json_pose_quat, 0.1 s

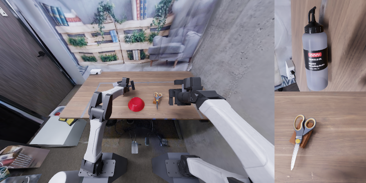R 327 -249 188, 64 0 -77, 0 -100 0, 74. L 616 213 81, 79 29 -54, -51 -18 -84, 73. Camera 19 8 642, 68 1 -73, 0 -100 -2
{"right": {"position": [0.327, -0.249, 0.188], "rotation": [0.001, 0.940, 0.001, 0.340], "gripper": 0.074}, "left": {"position": [0.616, 0.213, 0.081], "rotation": [0.394, -0.717, 0.507, -0.271], "gripper": 0.073}}

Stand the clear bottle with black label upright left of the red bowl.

{"left": {"position": [0.623, 0.222, 0.089], "rotation": [0.407, -0.732, 0.475, -0.269], "gripper": 0.074}}
